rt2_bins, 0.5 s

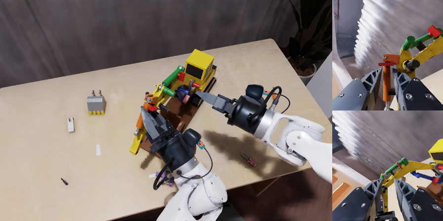R 445 -118 270, 71 71 0, 42 -43 -80, 27. L 439 30 256, 86 37 36, 51 -52 -68, 24. Camera 84 62 819, 52 -12 -84, -23 -97 0

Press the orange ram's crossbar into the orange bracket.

0 128 128 128 128 128 128 172 121 126 127 128 128 128 189
